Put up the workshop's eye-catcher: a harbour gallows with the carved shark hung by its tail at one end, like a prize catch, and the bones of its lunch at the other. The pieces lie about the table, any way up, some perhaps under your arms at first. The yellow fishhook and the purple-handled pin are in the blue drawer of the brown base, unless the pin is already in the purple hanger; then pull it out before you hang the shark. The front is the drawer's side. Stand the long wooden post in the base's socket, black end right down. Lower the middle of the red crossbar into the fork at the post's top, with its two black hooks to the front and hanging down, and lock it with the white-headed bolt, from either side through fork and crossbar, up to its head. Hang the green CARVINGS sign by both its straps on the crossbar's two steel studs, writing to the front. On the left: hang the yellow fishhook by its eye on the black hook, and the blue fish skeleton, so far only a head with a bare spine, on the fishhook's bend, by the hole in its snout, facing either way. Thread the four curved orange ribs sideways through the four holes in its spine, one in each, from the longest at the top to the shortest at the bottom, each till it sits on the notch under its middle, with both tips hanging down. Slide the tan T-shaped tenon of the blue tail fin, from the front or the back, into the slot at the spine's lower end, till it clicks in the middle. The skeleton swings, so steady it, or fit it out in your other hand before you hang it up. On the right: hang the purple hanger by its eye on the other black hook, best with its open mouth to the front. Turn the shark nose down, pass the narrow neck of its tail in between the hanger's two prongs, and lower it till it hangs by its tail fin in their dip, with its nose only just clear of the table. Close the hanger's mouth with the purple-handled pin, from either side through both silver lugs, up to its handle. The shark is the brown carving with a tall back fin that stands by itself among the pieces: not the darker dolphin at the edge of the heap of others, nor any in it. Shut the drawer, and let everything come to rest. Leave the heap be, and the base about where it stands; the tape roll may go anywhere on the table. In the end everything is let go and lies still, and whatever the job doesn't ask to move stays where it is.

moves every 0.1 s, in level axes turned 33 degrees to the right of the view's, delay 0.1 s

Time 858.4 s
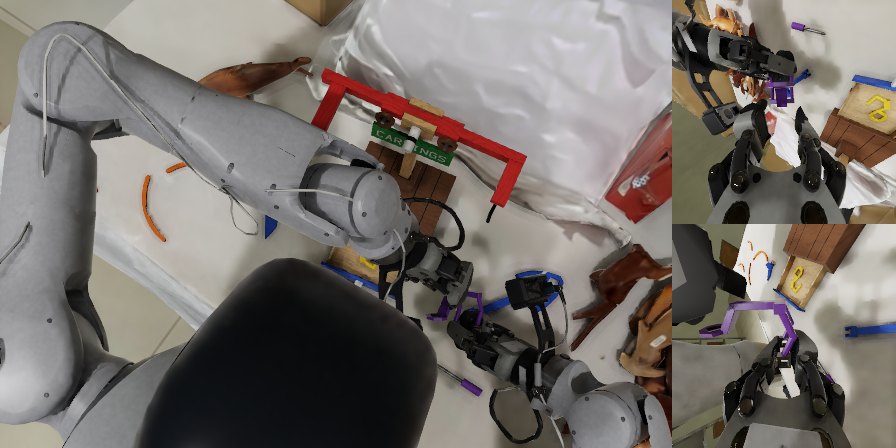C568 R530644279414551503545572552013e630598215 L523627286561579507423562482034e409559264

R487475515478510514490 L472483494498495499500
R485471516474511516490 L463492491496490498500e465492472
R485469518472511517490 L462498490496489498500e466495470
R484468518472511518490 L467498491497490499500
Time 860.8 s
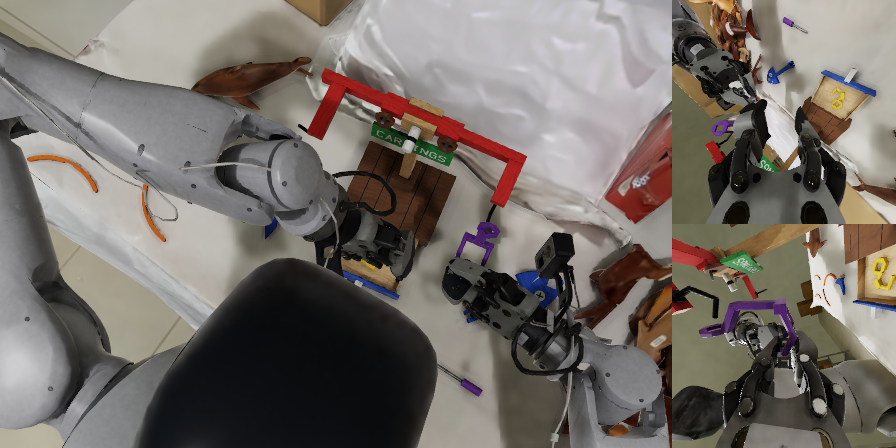C568 R517620292401509511505595469013e621612218 L504620282562577513429562467034e391553249

R495502504
R498504508
R499506510503500500490
R499506510506500500490
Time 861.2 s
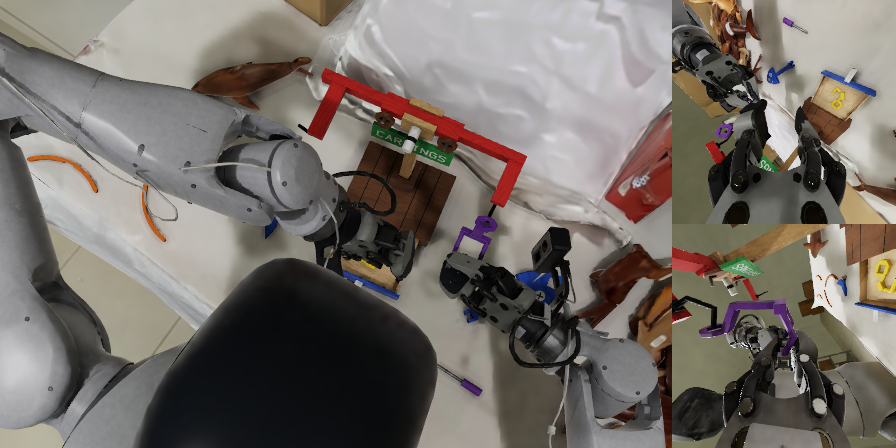C568 R516620293401508511504595469013e619613220 L504620282562577513429562467034e391553249

R499506510507500501490
R499507510507500501490
R498507510508500501490
R498506510509500502490
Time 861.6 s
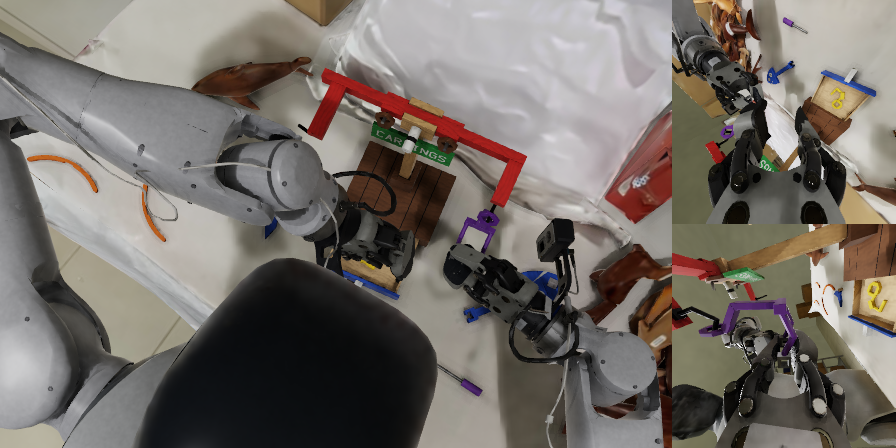C568 R515623297401506511503598479013e617616222 L504620282562577513429562467034e391553249

R499506510510500502490
R499507510510500501490
R499506508509500501490
R499505507507500501490
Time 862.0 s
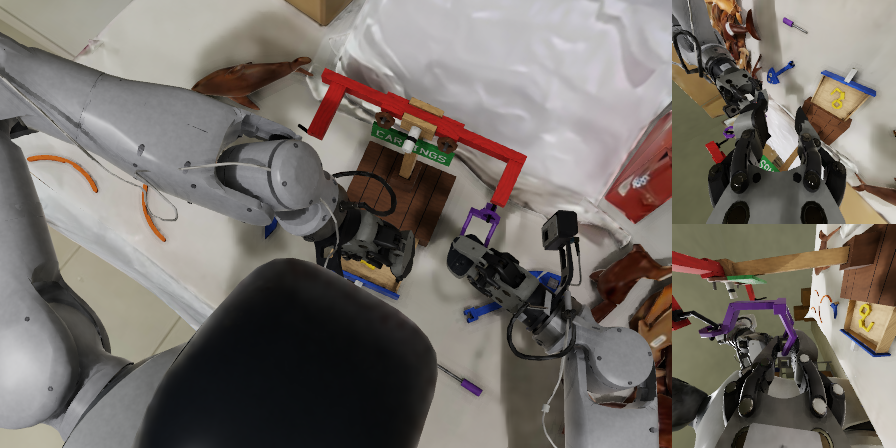C568 R515625301401502512501600493013e614618224 L504620282562577513429562467034e391553249

R499505505504500500490
R499505504
R500503502
hold
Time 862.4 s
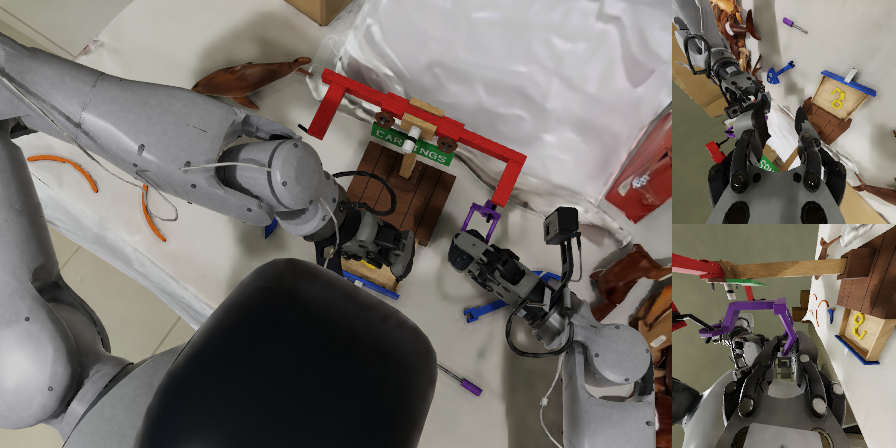C568 R514627303401500512500600498013e612619225 L504620282562577513429562467034e391553249

hold
hold
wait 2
R500500500501500500515 L491488499496490502540
R500500500500500500515 L482477498492481504540
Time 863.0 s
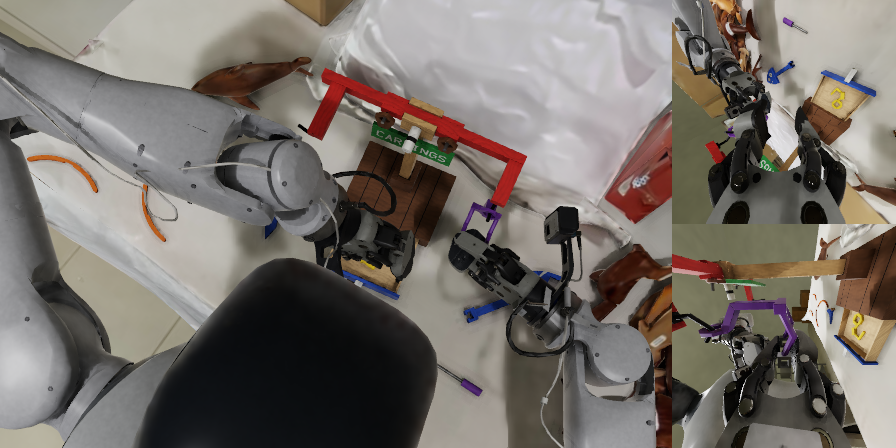C568 R514627303401500512500600498014e612619225 L503620282561578513430561464041e391553249

R511500498500500500512 L476464498491475504526
R523500497 L472460498490471505508
R527501498 L466457499489468506500
R524503498 L461455501488465507500
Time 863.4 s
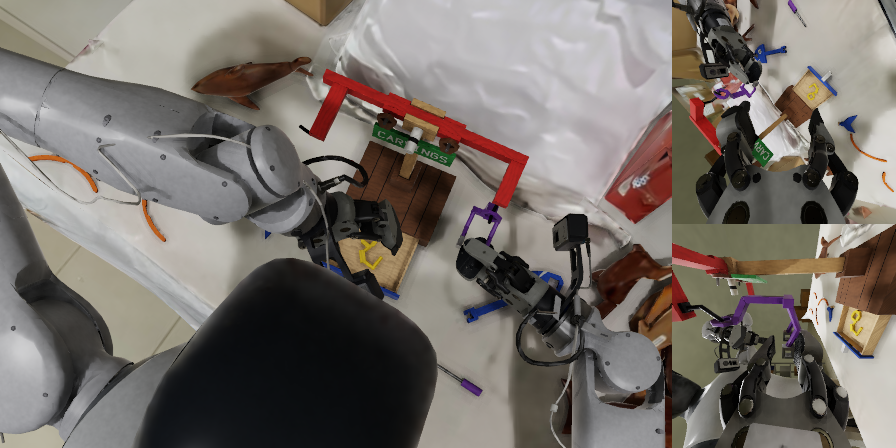C568 R519627302401500511500600499026e614617224 L493607280549585521447548430074e388545242

R532499514 L452458504488464507500
R543495531499501498500 L446461508488463507500
R530494527 L440473516490468505500
R510496512 L437484520491472504500e487509482
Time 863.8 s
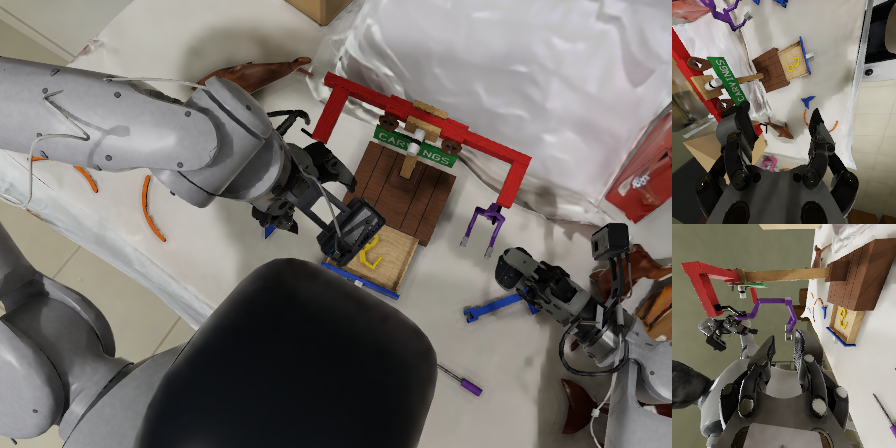C568 R532626308401502512501600498026e616615226 L473593281528593523486527405074e385536232

L436500524492478503500e486517485
L439510526494485502500
L439522527495487502500
L442527528496489501500
